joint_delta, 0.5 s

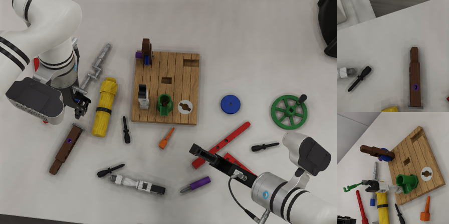R joints -17 120 -106 -116 -129 -66 204, 277 -48 128, 42 65 -64, -14 -64 -75, 62. L joints -58 -95 110 50 122 99 -6, 353 234 105, -17 6 -98, 35 94 0, 32. Camera 105 10 1018, 27 3 -96, 10 -99 0

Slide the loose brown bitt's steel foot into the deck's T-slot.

R506481486502507518516500 L491475508460510470511499
